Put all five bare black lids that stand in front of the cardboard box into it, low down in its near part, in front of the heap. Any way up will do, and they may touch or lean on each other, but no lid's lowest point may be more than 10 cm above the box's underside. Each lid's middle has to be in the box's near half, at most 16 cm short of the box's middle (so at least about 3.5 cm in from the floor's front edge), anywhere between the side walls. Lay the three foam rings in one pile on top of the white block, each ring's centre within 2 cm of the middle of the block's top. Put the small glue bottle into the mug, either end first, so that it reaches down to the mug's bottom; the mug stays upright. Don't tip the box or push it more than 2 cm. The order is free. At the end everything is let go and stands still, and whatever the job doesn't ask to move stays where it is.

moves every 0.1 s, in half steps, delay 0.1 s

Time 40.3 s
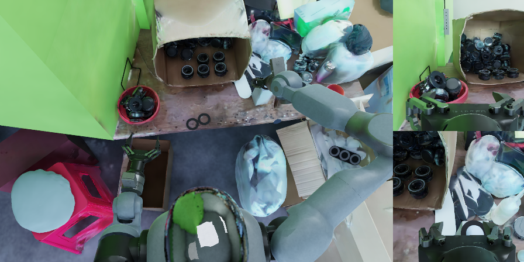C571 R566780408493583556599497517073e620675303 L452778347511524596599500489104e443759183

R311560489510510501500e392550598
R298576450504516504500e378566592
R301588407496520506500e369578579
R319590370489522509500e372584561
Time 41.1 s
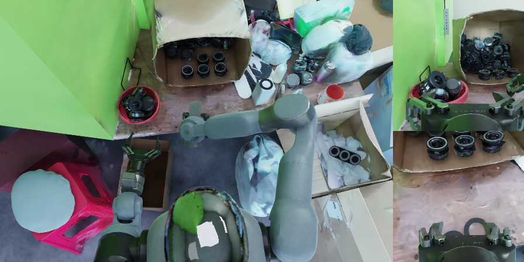C571 R500808374506585553599501488073e576700330 L452778347511524596599500489104e443759183

R480510467494504500500e482514501
R498502494
hold
hold
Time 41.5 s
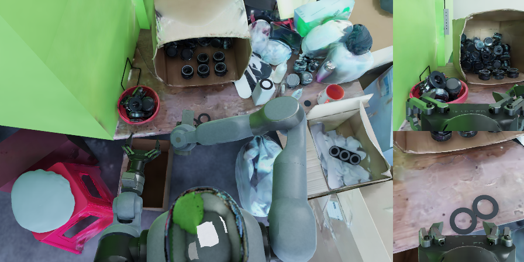C571 R496810367507587549599501485073e571704331 L452778347511524596599500489104e443759183

hold
R505518510
R507538518502498500500
R507536512
R504524502
R498512500
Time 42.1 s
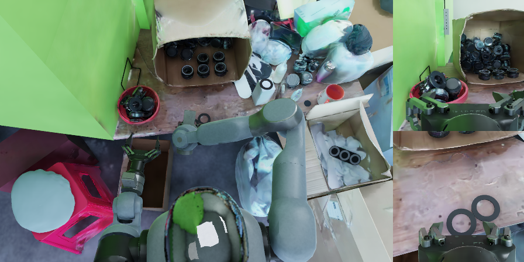C571 R497815369507586550599501485073e570706330 L452778347511524596599500489104e443759183

R500508500
R500506498500500500460
R500502500500500500460
R500502500500500500460
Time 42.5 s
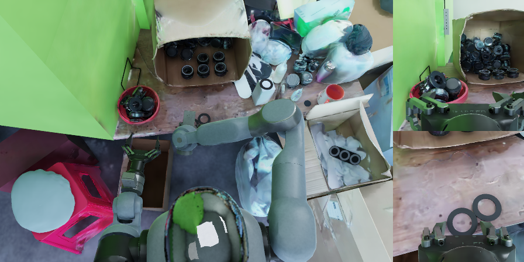C571 R497816369507586550599501485061e570707330 L452778347511524596599500489104e443759183

R500502500500500500460
R500482500500500500460e510500499
R504464500500500500460e516488499
R519450509
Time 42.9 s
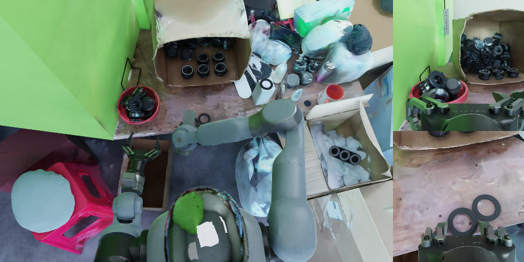C571 R497815369507586550599501485057e571707330 L452778347511524596599500489104e443759183

R533446516
R525466512
R506488502
R500500496
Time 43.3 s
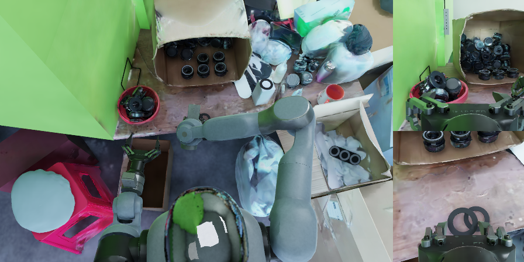C571 R501807371507586550599501485057e577702330 L452778347511524596599500489104e443759183

hold
hold
R507496512502498498490e504494500
R525486542506492498490e520478499
R552470583512488497490e542454493
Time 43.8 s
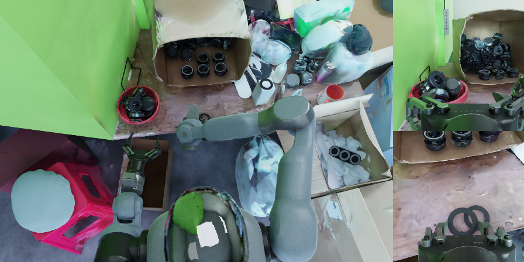C571 R502806373505586551599501488057e579699329 L452778347511524596599500489104e443759183

R584454617518484495490e559434486
R607442627518480493490e573422477
R633432623513478491490e584412466
R652426610509480491490e589408452
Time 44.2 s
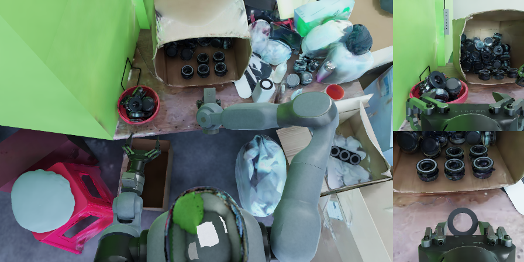C571 R518797394501581559600498502057e590688326 L452778347511524596599500489104e443759183

R664426587505482492490e590412440
R670432557498484494490e587422430
R668438527492490499490e583432424
R653446504488494501490e575446423
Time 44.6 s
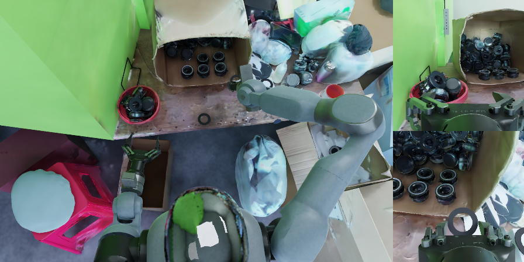C571 R554783408495581558598495517057e609670312 L452778347511524596599500489104e443759183

R633460483486496503490e563460428
R607470475488498507490e552472436
R580480473490500507490e539482449
R547488483494500504490e522490468
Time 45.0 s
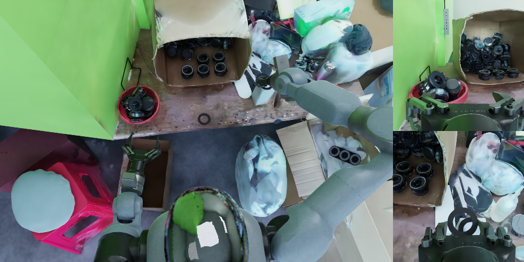C571 R575777403490586550598500519057e620663300 L452778347511524596599500489104e443759183

R518494495e507496489
R506498500
hold
hold
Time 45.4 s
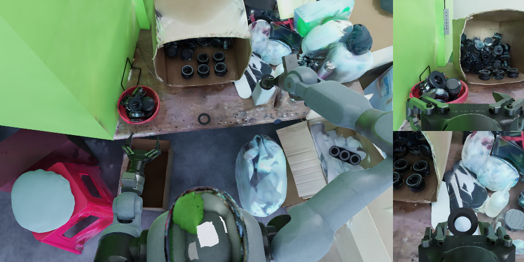C571 R577776402489587549598501520057e622663298 L452778347511524596599500489104e443759183

hold
R502518504
R503538508500502498490
R500544506
R498536504
R500516504500500500518e487496513
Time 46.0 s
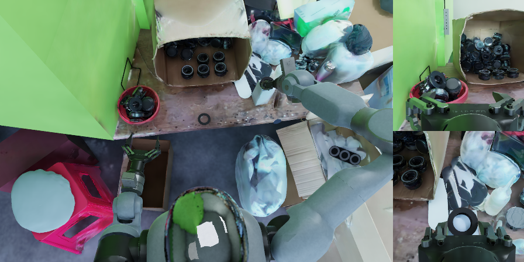C571 R578782403490587549598500519057e620664300 L452778347511524596599500489104e443759183

R498504502500500500518e489490509
R485458491500500500515
R472420476500500500505
R475436486
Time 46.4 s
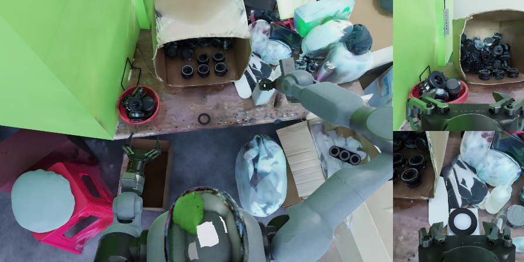C571 R576777401491587548598500518074e619662300 L452778347511524596599500489104e443759183

R486478495
R500504496
R502502498
hold
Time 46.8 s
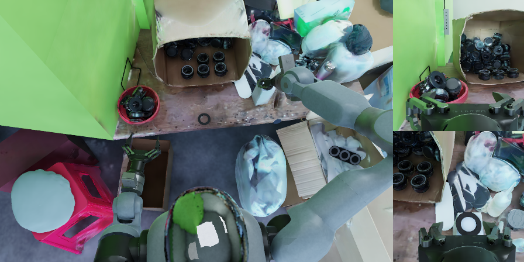C571 R574773401490587549598500519074e619660299 L452778347511524596599500489104e443759183

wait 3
R482508501502498500500e493502511
R436530504504496498500e467508540
R372562499506494496500e433518577
R314592475506492496500e403536603
R285616434502494500500e385558608
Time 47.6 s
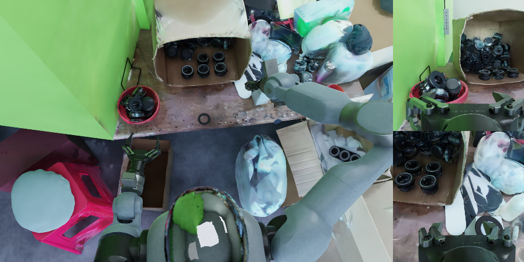C571 R558781402492585553598497520074e611662308 L452778347511524596599500489104e443759183

R280628393496496504500e376576599
R305620367492500505500e381584578
R347596368490502505500e401576555
R403558406492500505500e438550530
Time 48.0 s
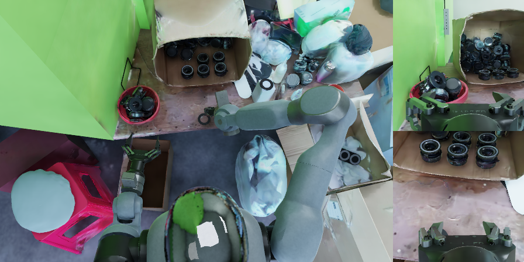C571 R519805381491585551598499519074e589675325 L452778347511524596599500489104e443759183

R459522461e475520510
R490502497
R496496504
R496496504
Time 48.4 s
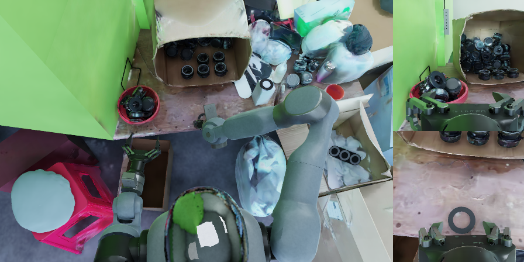C571 R511810373490587549598500520074e582681329 L452778347511524596599500489104e443759183

R496496502
R496496502
R496498502
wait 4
R497518508
R495538516
R499536512
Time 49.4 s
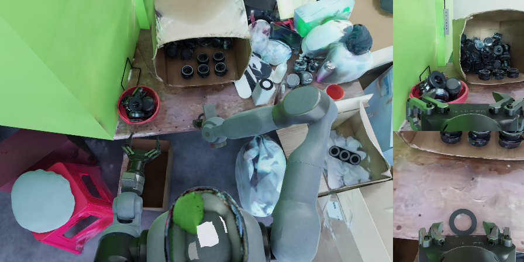C571 R510812374489586549598501520074e581682329 L452778347511524596599500489104e443759183

R504524504
R502512500
R502510500
R502506500500500500460e510516497
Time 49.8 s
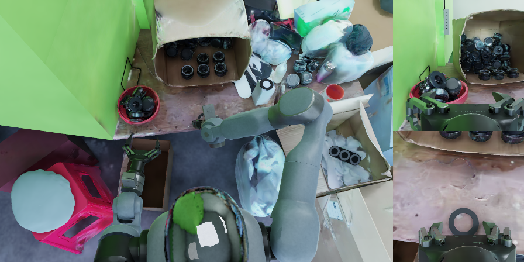C571 R509816375490587549598501519074e580686330 L452778347511524596599500489104e443759183

R502504500500500500460e512514497
R502502498498500500460
R502502498498500498460
R506478500500500498460
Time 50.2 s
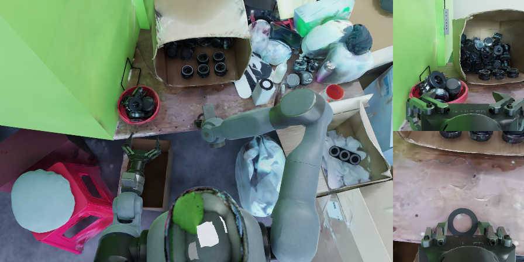C571 R509816375489586549598501519057e581686329 L452778347511524596599500489104e443759183

R508456501500500500460
R519436509
R533430514
R541428517
